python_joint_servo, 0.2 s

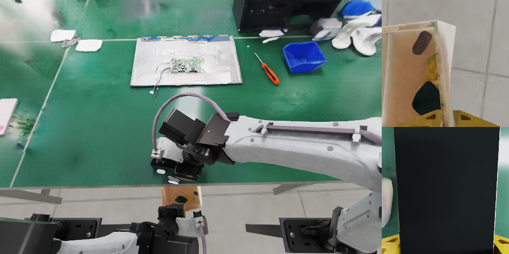R joints 61 109 72 -35 -5 -19, 185 16 31, 6 30 -95, 99 -16 2, 48. L joints -95 113 38 4 -30 -3, 61 27 -69, 49 -32 -81, -87 -14 -47, 4. Camera 28 -9 563, 46 1 -89, 0 -100 -1
right.servo_j([1.067, 1.907, 1.252, -0.615, -0.082, -0.335])
right.gripper.move(0.048)
left.servo_j([-1.650, 1.972, 0.666, 0.066, -0.528, -0.045])
left.gripper.move(0.004)

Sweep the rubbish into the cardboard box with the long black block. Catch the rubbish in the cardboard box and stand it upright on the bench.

right.servo_j([1.057, 1.936, 1.275, -0.603, -0.044, -0.343])
right.gripper.move(0.004)
left.servo_j([-1.647, 1.967, 0.657, 0.082, -0.527, -0.038])
left.gripper.move(0.000)
